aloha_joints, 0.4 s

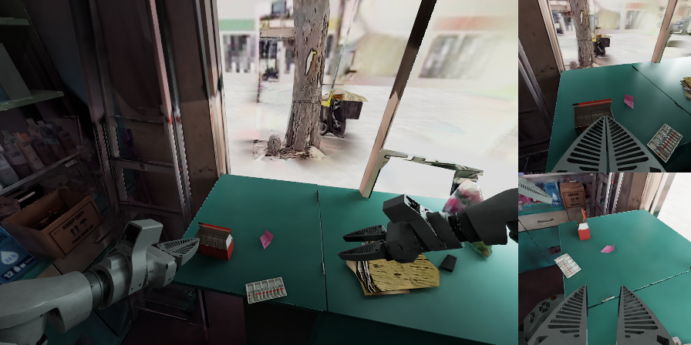R joints -74 -56 27 -131 24 -49 62, 434 -214 159, 35 61 -71, 87 -50 0, 56. L joints 90 15 -25 -163 -15 63 -31, 424 198 179, 77 -36 -53, -42 -91 0, 0. Base. Camera 60 25 644, 84 1 -55, 1 -100 0
[1.579, 0.264, -0.439, -2.845, -0.254, 1.108, -0.537, 0.00, -1.297, -0.975, 0.465, -2.287, 0.414, -0.848, 1.086, 0.46, 0.000, 0.000, 0.000]

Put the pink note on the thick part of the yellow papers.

[1.579, 0.264, -0.439, -2.845, -0.254, 1.108, -0.537, 0.00, -1.067, -1.136, 0.167, -2.215, 0.407, -0.752, 1.092, 0.47, 0.000, 0.000, -0.003]
